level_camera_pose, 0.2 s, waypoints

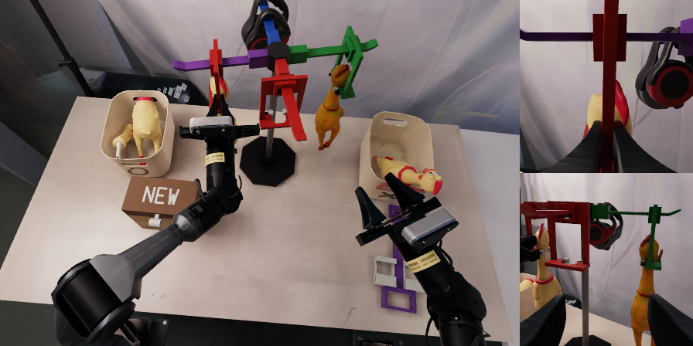R 227 513 226, -43 -4 90, 90 -2 43, 59. L -76 525 429, -7 -11 99, 100 3 8, 8. Camera 902, 2 90 44, 100 -2 0
R557628306457496590590498543059 L481631357493489599600503508008

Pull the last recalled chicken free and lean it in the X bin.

R550630303448497585585499552058 L474630356492488599600501508000
